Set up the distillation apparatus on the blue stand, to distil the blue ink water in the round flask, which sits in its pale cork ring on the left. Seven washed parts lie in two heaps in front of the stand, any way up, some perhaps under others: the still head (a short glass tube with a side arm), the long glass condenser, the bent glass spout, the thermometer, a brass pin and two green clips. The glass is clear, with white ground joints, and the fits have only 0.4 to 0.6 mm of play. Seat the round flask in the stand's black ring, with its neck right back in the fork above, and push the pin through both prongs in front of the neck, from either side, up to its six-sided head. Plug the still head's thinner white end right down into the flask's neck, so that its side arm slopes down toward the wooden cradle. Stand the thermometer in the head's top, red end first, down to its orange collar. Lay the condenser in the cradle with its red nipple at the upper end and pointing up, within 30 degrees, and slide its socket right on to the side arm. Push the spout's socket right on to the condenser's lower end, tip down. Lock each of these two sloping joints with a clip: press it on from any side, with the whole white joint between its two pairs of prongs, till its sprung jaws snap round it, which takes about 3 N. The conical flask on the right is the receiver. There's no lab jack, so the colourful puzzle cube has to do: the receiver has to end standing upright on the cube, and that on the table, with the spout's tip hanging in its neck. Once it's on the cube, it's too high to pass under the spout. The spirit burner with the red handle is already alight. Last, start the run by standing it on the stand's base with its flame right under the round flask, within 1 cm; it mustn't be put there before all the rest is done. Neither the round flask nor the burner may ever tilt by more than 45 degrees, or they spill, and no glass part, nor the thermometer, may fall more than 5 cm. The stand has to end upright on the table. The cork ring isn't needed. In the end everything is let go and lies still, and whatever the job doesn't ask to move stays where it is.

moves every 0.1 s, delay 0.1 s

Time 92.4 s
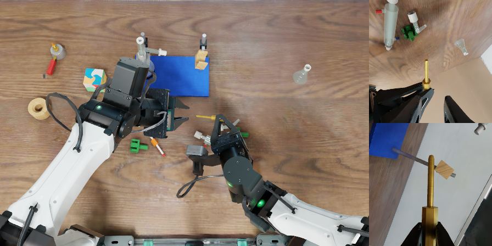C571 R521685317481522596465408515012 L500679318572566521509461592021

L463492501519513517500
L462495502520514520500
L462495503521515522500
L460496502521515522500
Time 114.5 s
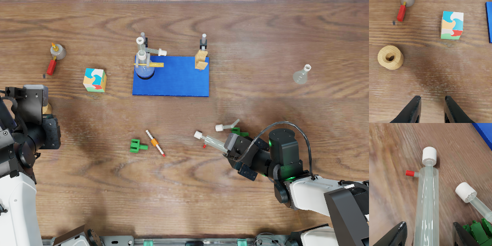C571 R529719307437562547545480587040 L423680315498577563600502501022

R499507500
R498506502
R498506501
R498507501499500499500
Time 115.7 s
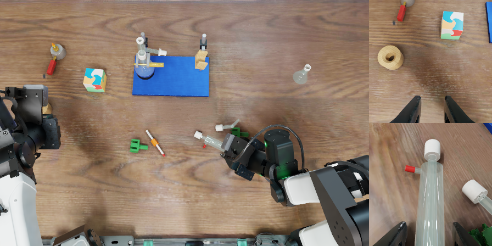C571 R528724308437563546544480587032 L423680315498577563600502501022

R500500500500500499477
R500500501500500500477
R500500500500500500477
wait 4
R500496502501500500490 L503500501500501500511
R499493503502500500490 L505500502500501500511
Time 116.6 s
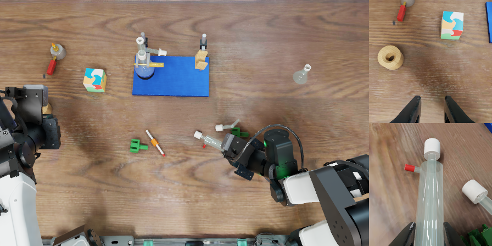C571 R528724308437563546544480587024 L423680315498577563600502501027

R499488503 L513499502504500494506
R500485503 L521498502508498487500
R499478503504500501490 L529499500510497480512
R498471505505499502490 L534499499511497476512
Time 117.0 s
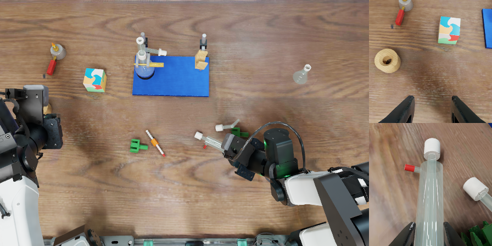C571 R529723307439566544545482588024 L425679316501573569600495504038

R493463506504498505490 L535499499510498474506
R489457506502498508490 L535499499509498472500
R485456507498499511490 L536498499507499471500
R482457506494500514490 L536498498506501470500
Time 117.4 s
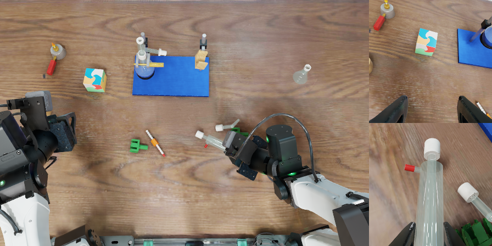C571 R529716307439567543545485588024 L432679316512563577597475505044

R480460506490502517490 L536498497505502470500
R478461505487503519490 L536499497504503470500
R477464504484504520490 L537499496503504469500
R476465503482504520490 L537499495501505469500
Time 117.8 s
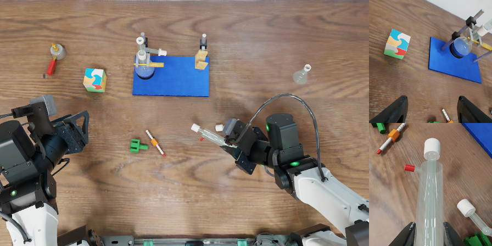C571 R525709308433565536550503586024 L441678317527551582587451502044

R476467502481504520490 L537499494499507469500
R476470501479504520490 L537499494498508469500
R477471500478504520490 L536502495495509469500
R477470500478504519490 L536506494492510469500
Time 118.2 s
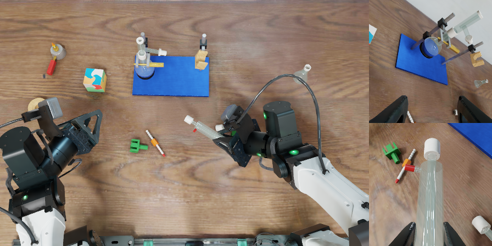C571 R519702309426561529554528580024 L450676317543538582571430495044

R477467500479504520490 L535506494490511470500
R477466500479504520490 L535507492489512470500
R478466500479504520490 L535505492489513472500
R477465501479503520490 L535504491487514472500
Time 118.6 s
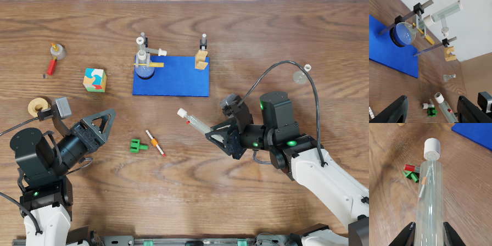C571 R514695310419554523553552567024 L459676317559526577550414491044

R478465501479503520490 L535504491485515474500
R478465501479503520490 L534505490484516475500
R479465500478503519490 L533505490483517476500
R479466499477503519490 L533506489481517477500
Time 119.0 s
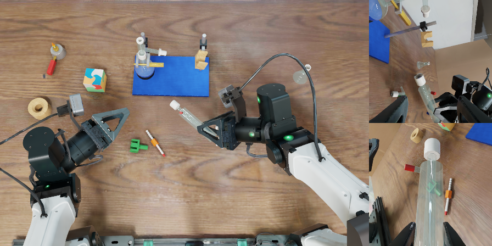C571 R508687312412543518546574548024 L469674317575513564525404490044

R480466499477503519490 L533502493482518480500
R481466499477503518490 L532496496483518482500
R483471499477503516490 L528497500485514486500
R486475500480503514490 L523496503488510489500
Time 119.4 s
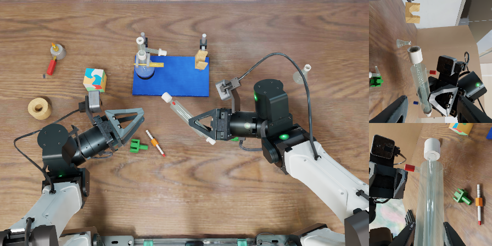C571 R503680313407533517537587532024 L477674316586506551508400498044

R489480500482503511490 L518495506491506493500
R492484500486502508490 L513496506493504495500
R494488499492500506490 L511495506496503497500
R496489500497499504490 L511497505498501498500
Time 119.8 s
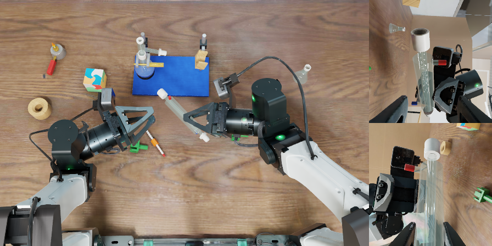C571 R500677313405527516529595512024 L483674316590504544501400508044

R497489499500498503490 L511497505499501498500
R497489499502498503490 L511497505
R497489499502498503490 L509499505
R497489499503498503490 L507498506
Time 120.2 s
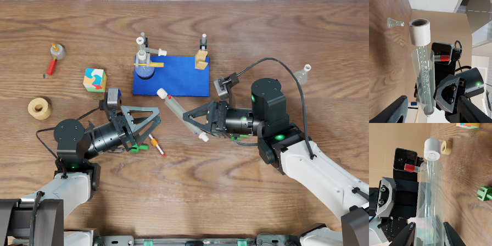C571 R500677313405527516529595510024 L486675315591503542500400508044

R498490499503498502490 L504498506
R498492499502498502490 L502498506
R499494499 L502497505
R500496499 L502497505
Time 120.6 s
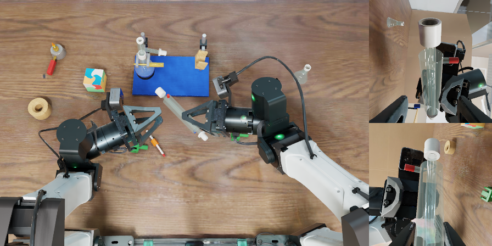C571 R499675313404525515527596512024 L486675316591503542500400509044

R500497500 L502497505
R500498501 L502497504
R500498501 L501497503
L501498502
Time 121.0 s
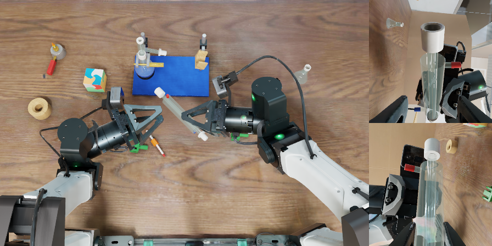C571 R499675313404524515526596512024 L487674316590503543499400509044

hold
hold
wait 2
L503501501498500500500
L505502502
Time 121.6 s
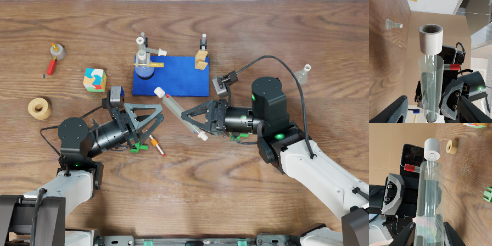C571 R499674313404524515526596512024 L487674317590503543499400509044

L506503503497500501500
L506504504496499501500
L506502505497499502500
L505500505
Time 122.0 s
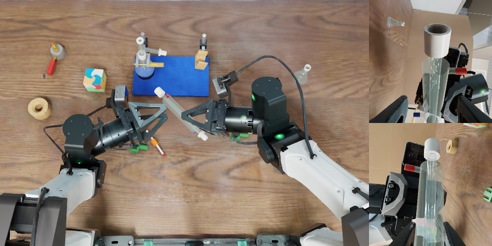C571 R499674313404524515526596512024 L490675318590506542500401514044

L505499505
L506498504
L505500503
L505500504
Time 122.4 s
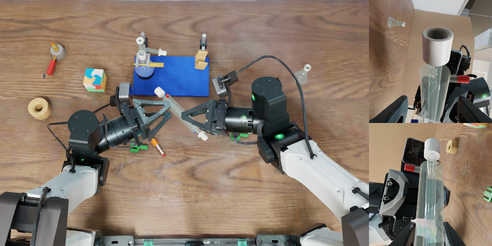C571 R499674313404524515526596512024 L492674319590506542500401514044

L506500505502499501500
L506500505
L506501504
L506500504
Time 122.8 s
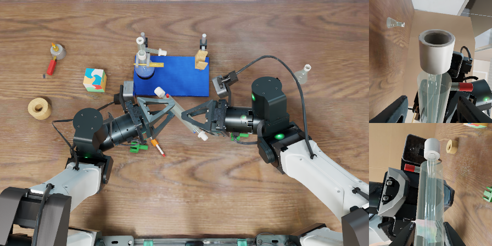C571 R499674313404524515526596512024 L494675320590506543500401514044

L505500504
L503500504
L501500502
hold
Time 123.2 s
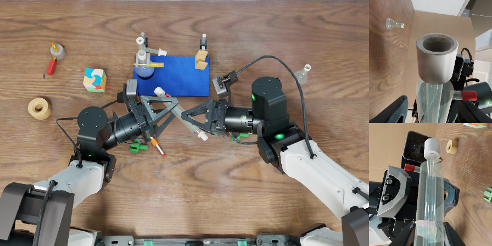C571 R499674313404524515526596512024 L496675321590506543500401513044

hold
hold
L500500500502500500460
L500500500502500500460
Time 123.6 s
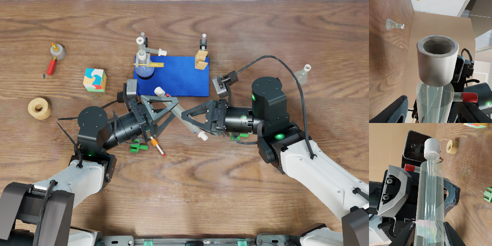C571 R499674313404524515526596513024 L496674321590506543500401512023

L500502500500500501478
L500502499500500501478
L500501499500500501478
hold
hold
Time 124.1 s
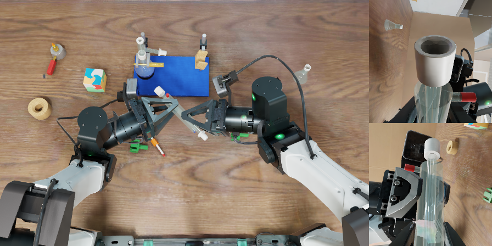C571 R499674313404524515526596513024 L496674321590505543500401512024

hold
hold
R500501499500500500518
R500501499500500500518
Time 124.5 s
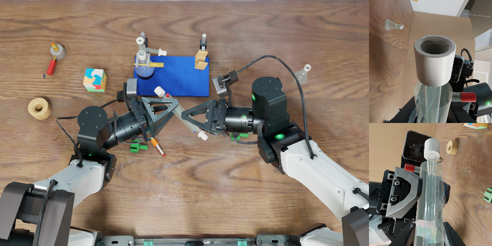C571 R499674313404524515526596512025 L496674321590506543501401512024

R500501499500500500515
R500503499 L499498499
R500504500 L499498499
R500504500
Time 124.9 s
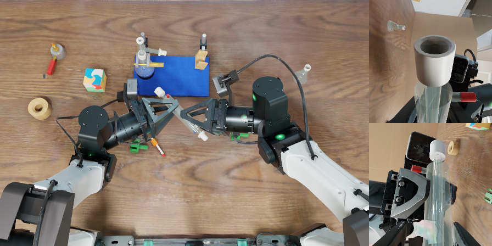C571 R499673313404524515526596513040 L496675321590507543502401511024

R501503500
R500503500
R500503500
R500503500
R500503499
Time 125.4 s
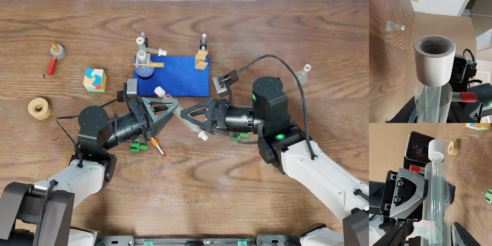C571 R499673313404524515526596513040 L496675321590506543502401511024

R500503500
R500503500
R500503500
R500503500
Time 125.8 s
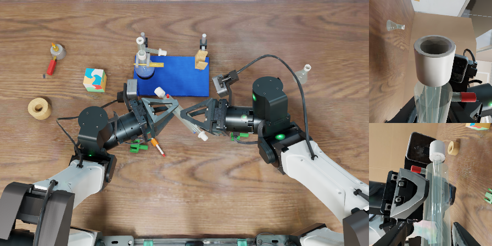C571 R499673313404524515526596513040 L496675321590507543501401512024

R500503500
R500503500
R500503499
R501502499
R500502499
hold
R501502499
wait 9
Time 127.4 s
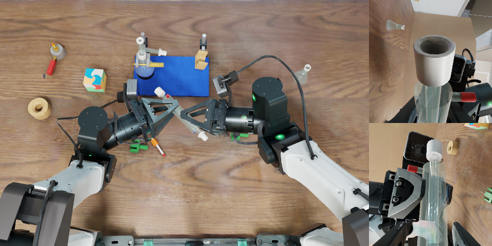C571 R499674313404524515526596513040 L496675321590506543501401512024

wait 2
R503496501501501500500
R505493502502502500500
R510490505
R516488509
R520483512503501501500
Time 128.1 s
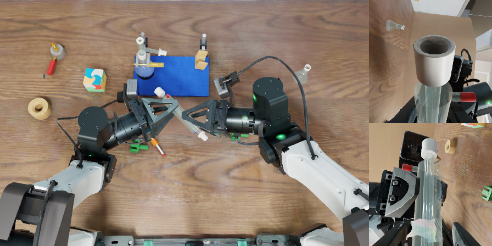C571 R501675313405526516527596510040 L496675321590506543501401512024

R519477513506500502500
R521476514506501502500
R521475513505501502500
R521481512501505499494
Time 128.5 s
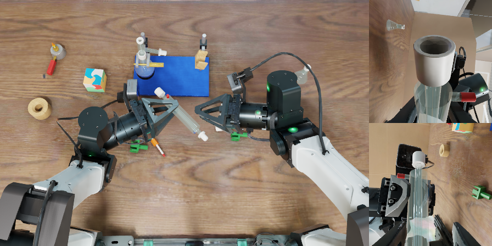C571 R508676316405527517528596505041 L496675321590507543501401512024

R520485512498508497494
R517490510495511496500
R517494511493514494500
R517498510490516494500
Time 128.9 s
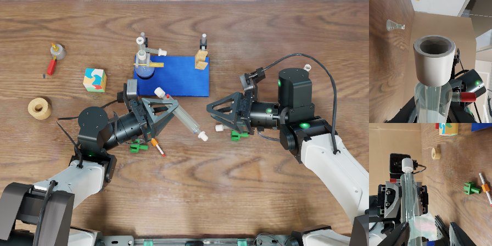C571 R514677317408533521532594493036 L496675321590507543501401512024

R518500511488518493500
R519502511487519493500
R520504511486519493500
R520504511486520493500 L504501513502492502490
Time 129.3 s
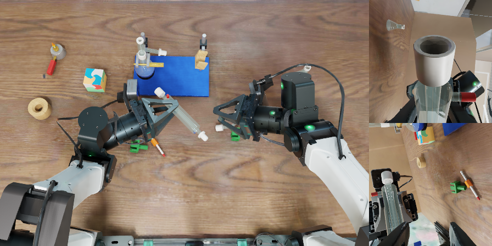C571 R519682317415545527538588471036 L496675321590507543501401512024

R520504511485520493500 L508502525503485505490
R520503511485520493500 L510501538505478507490
R521503513485520492500 L508499547507473508490
R521505513485519492500 L506498553509470509490
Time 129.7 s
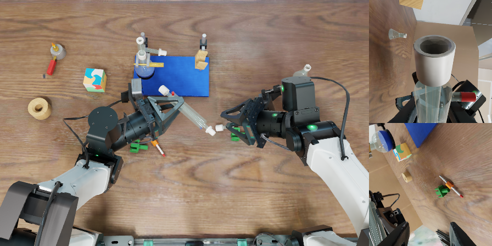C571 R524689316425560529538574444036 L500675326584508554504401509024

R521508514485519492500 L505502554508469510490
R521512513484520492500 L503503554507468510490
R521513512483520491500 L502502554507468511490
R521511511483520491500 L502502552507468511490
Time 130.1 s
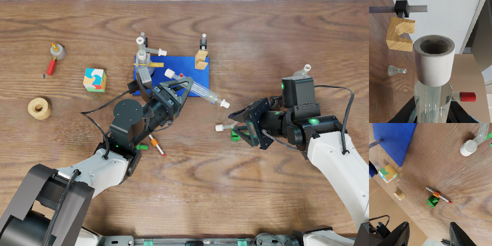C571 R530695315435572526534558425036 L504675340566510574510401504024

R521509512484520491500 L501501551508468511490
R521509512484520491500 L500501547508470510490
R522509512484520491500 L499500543508471509490
R522510511484520491500 L497503534506476507490
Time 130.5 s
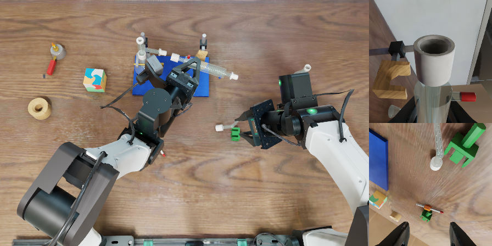C571 R534699315445581520526540412036 L507675351547509588517401501024

R522510511485520491500 L496505527505481506490
R522510510485520491500 L493511518503487505490
R522510510484520490500 L493515513501491504490
R521511510484520490500 L496512508500494504490
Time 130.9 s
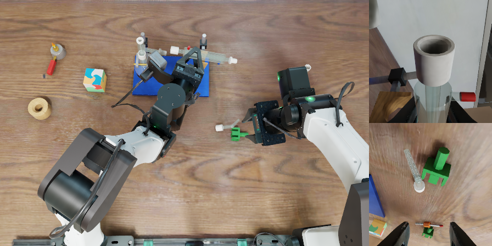C571 R539705315455588512514520403036 L506677358532506594521402500024

R520511511486519490500 L498508507500496503490
R517511512490516492500 L499505506501497503490
R514510513493513493500 L500505506501497503490
R511507512496510495500 L500506506500497503490
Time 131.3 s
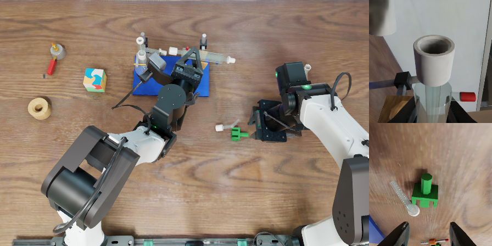C571 R543710316462593503500503400036 L505678358530506595521402500024

R506504510498507496500 L500506506500498503490
R502502508500505498500 L501503505
R499502507501503498500 L501500503
R497503506 L501499502
